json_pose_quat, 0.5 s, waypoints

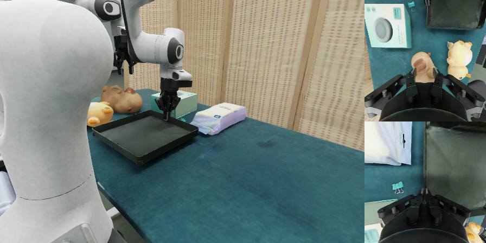R 479 34 52, -14 0 -99, -99 -4 14, 4. L 467 307 203, 0 0 -100, -100 -8 0, 48. Camera -55 -596 364, 65 66 -38, 71 -70 0
{"right": {"position": [0.479, 0.034, 0.052], "rotation": [0.048, 0.721, -0.690, -0.053], "gripper": 0.004}, "left": {"position": [0.467, 0.307, 0.203], "rotation": [0.001, 0.736, -0.677, 0.001], "gripper": 0.048}}

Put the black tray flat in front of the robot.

{"right": {"position": [0.479, 0.037, 0.030], "rotation": [0.052, 0.712, -0.698, -0.048], "gripper": 0.000}, "left": {"rotation": [-0.001, 0.738, -0.675, 0.001]}}
